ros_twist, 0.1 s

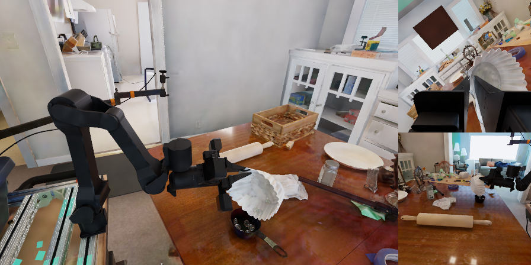R 417 -108 183, 98 -20 2, -14 -78 -61, 5. Camera 151 -478 524, 30 84 -46, 94 -33 1

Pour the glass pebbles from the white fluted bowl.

twist: {linear: {x: -0.027, y: -0.014, z: -0.011}, angular: {x: 0.07, y: -0.29, z: -0.05}}
gripper: {position: 0.000}
